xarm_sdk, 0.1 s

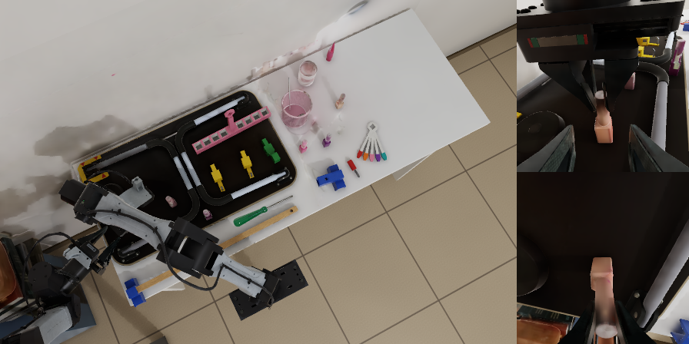R 339 11 86, 0 0 -100, -95 -33 0, 16. L 314 65 98, 43 -88 -20, -91 -42 -9, 43. Camera 15 -224 1249, 23 -12 -97, -45 -89 0
right.set_servo_cartesian([339.5, 10.7, 86.0, -179.9, 0.0, -71.0])
right.set_gripper_position(135)
left.set_servo_cartesian([313.8, 64.5, 98.4, -155.8, -77.5, -89.0])
left.set_gripper_position(369)

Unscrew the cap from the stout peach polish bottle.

right.set_servo_cartesian([339.4, 10.5, 88.2, -179.9, 0.0, -71.0])
right.set_gripper_position(77)
left.set_servo_cartesian([313.7, 64.5, 98.4, -156.1, -77.6, -88.7])
left.set_gripper_position(364)
